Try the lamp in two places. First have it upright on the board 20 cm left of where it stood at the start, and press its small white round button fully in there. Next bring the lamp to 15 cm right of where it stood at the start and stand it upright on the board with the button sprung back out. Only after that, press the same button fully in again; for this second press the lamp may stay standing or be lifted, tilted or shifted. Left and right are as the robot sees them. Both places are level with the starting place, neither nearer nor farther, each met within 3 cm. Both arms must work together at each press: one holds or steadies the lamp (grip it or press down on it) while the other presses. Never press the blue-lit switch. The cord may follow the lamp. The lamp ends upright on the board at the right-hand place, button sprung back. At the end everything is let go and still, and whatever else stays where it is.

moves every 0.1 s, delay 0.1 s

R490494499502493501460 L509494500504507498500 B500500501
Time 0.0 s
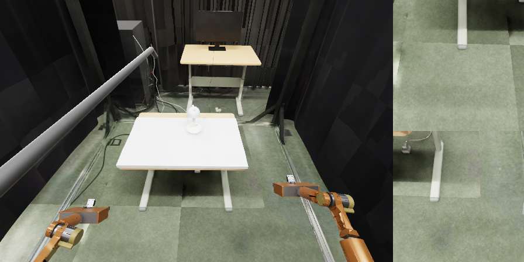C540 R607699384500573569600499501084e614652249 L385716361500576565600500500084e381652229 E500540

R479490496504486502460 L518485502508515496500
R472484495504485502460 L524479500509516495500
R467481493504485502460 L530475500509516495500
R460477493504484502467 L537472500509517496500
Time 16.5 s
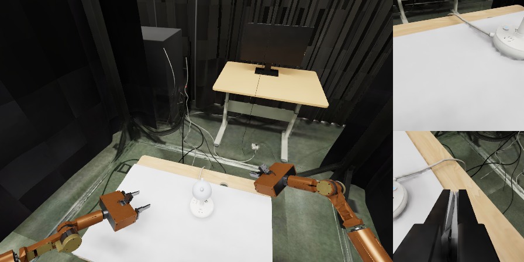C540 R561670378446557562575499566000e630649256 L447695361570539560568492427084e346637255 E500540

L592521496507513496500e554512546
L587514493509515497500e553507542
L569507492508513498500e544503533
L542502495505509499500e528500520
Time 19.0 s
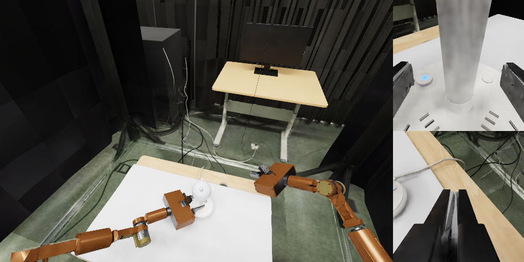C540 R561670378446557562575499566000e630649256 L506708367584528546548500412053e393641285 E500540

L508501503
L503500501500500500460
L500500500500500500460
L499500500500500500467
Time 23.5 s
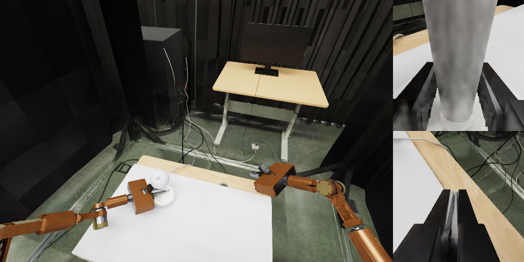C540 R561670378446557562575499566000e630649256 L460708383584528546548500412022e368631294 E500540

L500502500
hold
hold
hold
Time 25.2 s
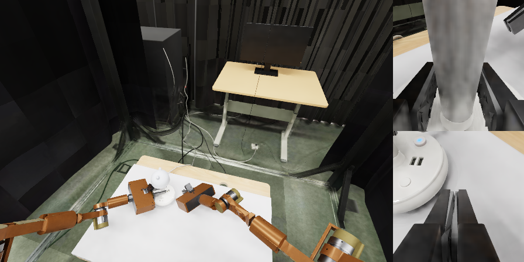C540 R481709379448561560578506562000e583643283 L461708383584528546548500412021e368632294 E500540

R466502497506496498500e474487511
R480500499504497498500e485492506
R493499500e494497502
hold
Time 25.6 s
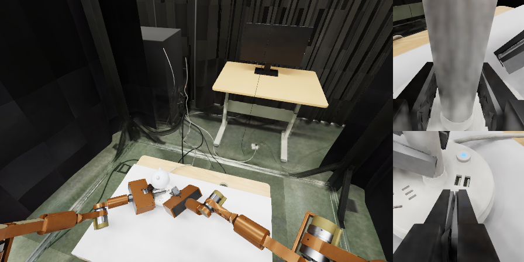C540 R469710378446558561575500566000e573638287 L461708383584528546548500412021e368632294 E500540

hold
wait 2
R499501501
R497501502
R497500502
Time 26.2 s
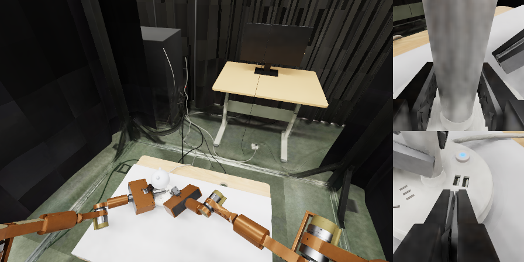C540 R469710379447558561575499566000e573638287 L461708383584528546548500412021e368632294 E500540

R497500502
R497501502
R497501502
R496501503
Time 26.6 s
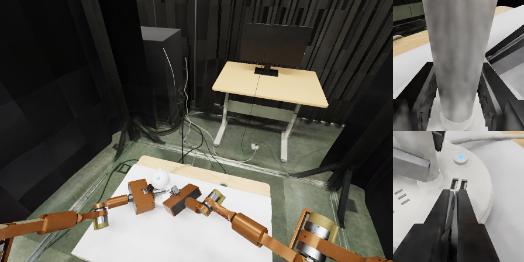C540 R469711380447558561575499566000e571637288 L461708383584528546548500412021e368632294 E500540

R498500502
R498500501
R499503501
R498503501
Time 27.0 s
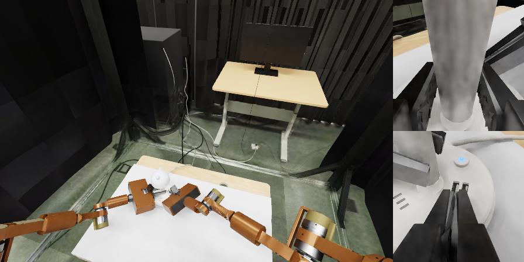C540 R468711380447558561575499566000e569635289 L461708383584528546548500412021e368632294 E500540

R498503501
R498503501
R498502501
R499502500
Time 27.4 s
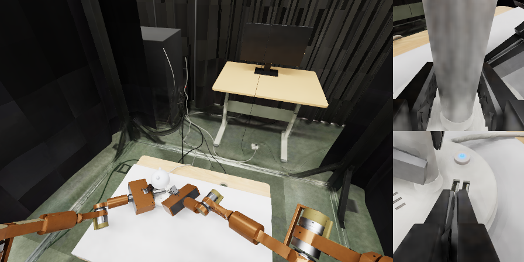C540 R467713381447558561575499566000e568634290 L461708383584528546548500412021e368632294 E500540

R500503499
R501503499
R501503499
R501504498
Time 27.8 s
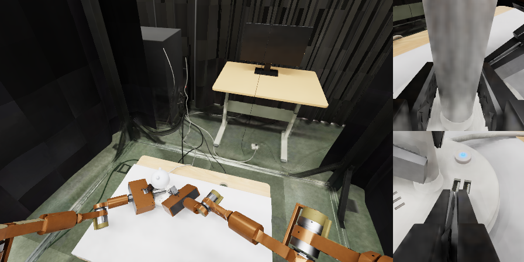C540 R467713381446558561575500566000e567634290 L461708383584528546548500412021e368632294 E500540

R501504498
R501503498
R501502499
R501502499
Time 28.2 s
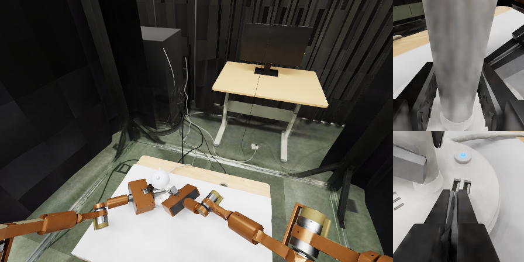C540 R467713381446557562575499566000e567634290 L461708383584528546548500412021e368632294 E500540

R501504499
R501504499
R500500500
hold
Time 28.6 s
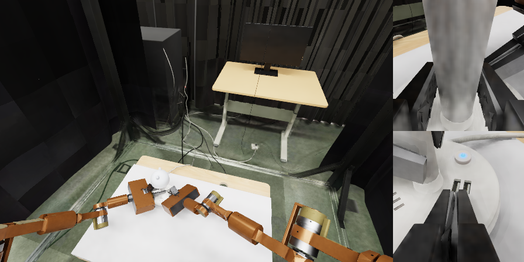C540 R466713381446557562575500566000e567634291 L460708383584528546548500412021e368631294 E500540

hold
hold
hold
R503490496 L500494500
R506479493 L500487500
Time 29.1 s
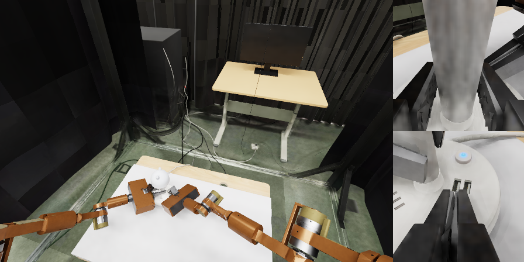C540 R467713380446558561575499566000e568635290 L461708383584528546548500412021e368631294 E500540

R518471489 L505480498
R528466487 L511473497
R521482493 L508483498
R507496499 L502495500
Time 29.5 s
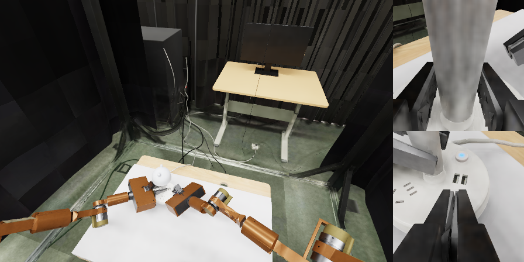C540 R474702376446558561575499566000e580642283 L463701382584529546548500412021e362629294 E500540

hold
hold
hold
hold
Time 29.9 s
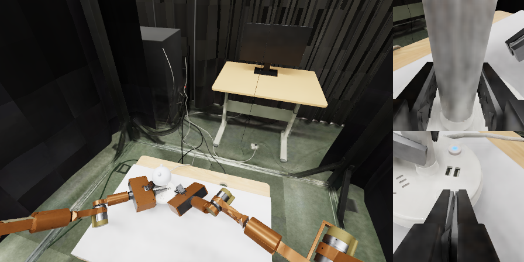C540 R475702376447558561575499566000e584643282 L463701382584529546548500412021e361629294 E500540

R509503500e508503497
R534510498499501502500e528510489
R566516494498503503500e554517477
R597522486497504502500e577519465
R613518476498503501500e591513454
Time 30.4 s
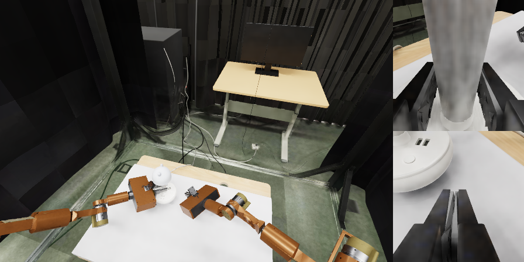C540 R494705373446557561576502565000e598647276 L463701382584529546548500412021e361629294 E500540

R618510467500501499500e596504446
R610499460e592493444
R591493458501499498500e579484449
R569489462502497498500e563481459
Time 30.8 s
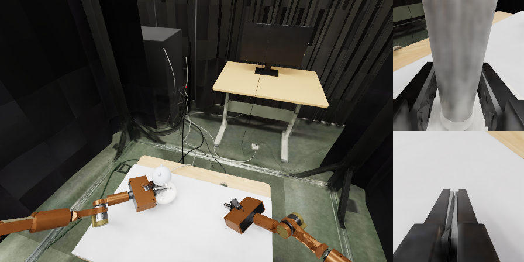C540 R539707359447558562576501565000e634648256 L463701382584529546548500412021e361629294 E500540

R540492475e538486475
R516497490e514494490
R503500498
hold
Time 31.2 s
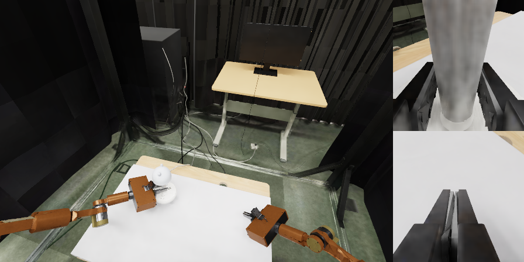C540 R554705350446558561575500566000e650643245 L463701382584529546548500412021e362629294 E500540

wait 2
L506500500e505502500
L524500501502500499490e519508499
L548500502503500499490e538516497
L569500499503499498490e556521493
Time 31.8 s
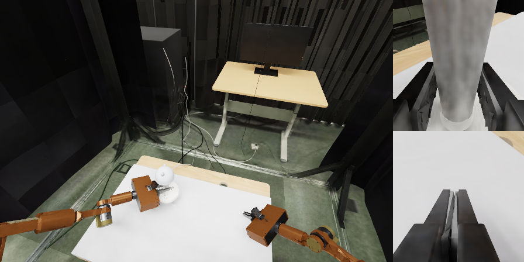C540 R554705350446558561575500566000e650643245 L469701383584528547548502413021e368631293 E500540

L581500493503499498490e567522488
L592502485502499499490e577520483
L595504475500499499490e580515479
L594504465497500499490e578509475
